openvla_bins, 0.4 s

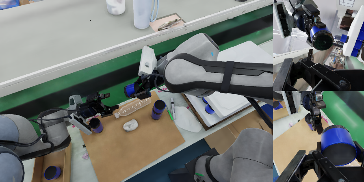R -12 -3 634, -66 40 64, 11 -78 61, 60. L -100 44 671, 93 -32 -16, 34 64 69, 88. Camera 852, 0 -50 -87

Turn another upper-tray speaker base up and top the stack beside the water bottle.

115 130 132 128 127 131 56 127 123 126 124 137 123 254
